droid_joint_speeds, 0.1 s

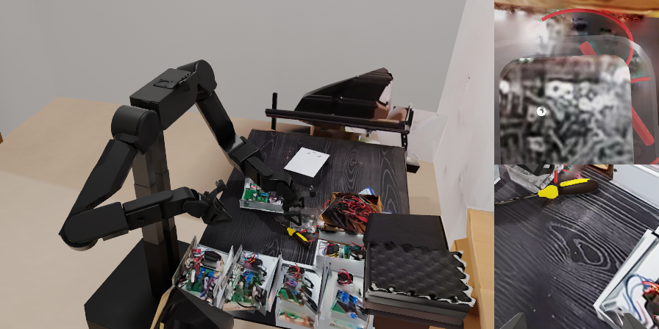R joints 1 59 26 -131 -49 -2 41, 417 -184 238, 55 56 -62, 71 -70 0, 49. L joints 23 -9 -41 80 18 49 -67, 592 123 52, 44 9 -89, 19 -98 0, 99. Torso joints 40. Base. Camera 933 -1241 1244, -32 76 -56, 92 38 0

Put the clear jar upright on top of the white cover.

[0.00, 0.00, 0.00, 0.00, 0.00, 0.00, 0.00, 0.50, 0.00, 0.01, 0.02, -0.09, 0.02, -0.02, 0.05, 0.00, 0.000, 0.000, 0.000, 0.00]
